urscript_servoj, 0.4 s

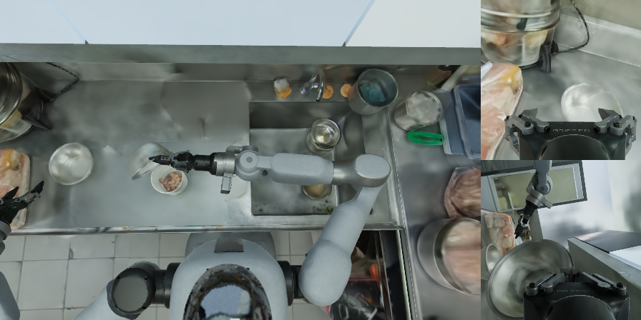R joints 9 57 -65 117 -7 5 12, 333 228 334, 5 99 12, 17 -13 98, 5. L joints 155 -43 -109 -92 -76 32 35, 287 697 154, 78 0 -62, 17 -96 21, 101. Camera 152 -5 1147, 21 -3 -98, -1 -100 3
servoj([0.1596, 0.9921, -1.1336, 2.0392, -0.1295, 0.0881, 0.2025]) # right
rq_move(243) # right
servoj([2.7105, -0.7520, -1.9102, -1.6127, -1.3312, 0.5565, 0.6091]) # left
rq_move(2) # left

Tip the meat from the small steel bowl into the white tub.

servoj([0.1520, 1.0023, -1.1191, 1.9773, -0.0038, 0.0246, 0.1538]) # right
rq_move(255) # right
rq_move(0) # left
